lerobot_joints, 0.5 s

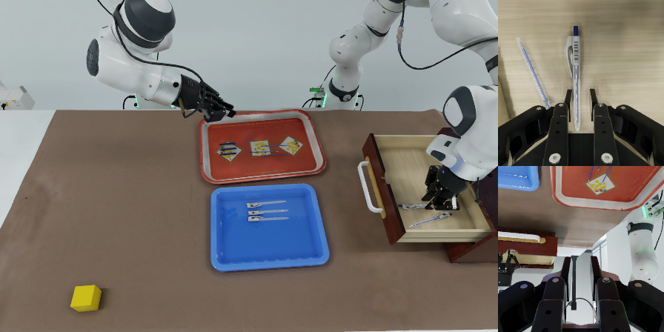R joints 10 -7 7 -119 56 105 73, 443 -65 294, -20 76 -62, -97 -25 0, 20. L joints 29 19 -30 -98 9 115 92, 639 483 134, 0 0 -100, -100 3 0, 24. Camera 1049 -38 875, -59 3 -81, 2 100 2
{"right_j1.pos": 10.0, "right_j2.pos": -7.1, "right_j3.pos": 6.6, "right_j4.pos": -119.0, "right_j5.pos": 55.9, "right_j6.pos": 105.3, "right_j7.pos": 73.1, "right_grip.pos": 23, "left_j1.pos": 29.0, "left_j2.pos": 19.2, "left_j3.pos": -30.3, "left_j4.pos": -98.4, "left_j5.pos": 9.4, "left_j6.pos": 115.5, "left_j7.pos": 91.8, "left_grip.pos": 27}

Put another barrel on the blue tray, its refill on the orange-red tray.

{"right_j1.pos": 10.0, "right_j2.pos": -7.1, "right_j3.pos": 6.6, "right_j4.pos": -119.0, "right_j5.pos": 55.9, "right_j6.pos": 105.3, "right_j7.pos": 73.1, "right_grip.pos": 23, "left_j1.pos": 28.4, "left_j2.pos": 20.8, "left_j3.pos": -30.1, "left_j4.pos": -97.1, "left_j5.pos": 10.3, "left_j6.pos": 115.4, "left_j7.pos": 91.4, "left_grip.pos": 27}
